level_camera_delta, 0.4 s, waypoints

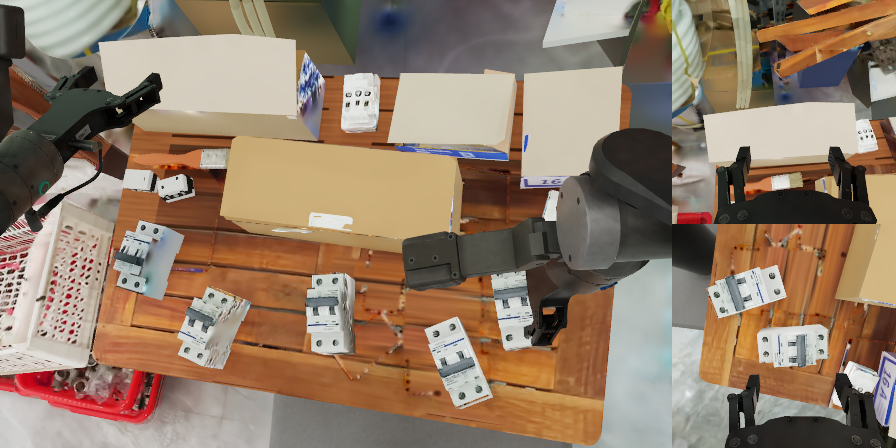R -7 731 117, -26 96 -1, -7 -1 100, 71. L -403 608 335, 17 61 78, 98 1 -22, 72. Camera 866, -26 93 25, 96 27 0

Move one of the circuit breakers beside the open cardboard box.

R484560500500499500501
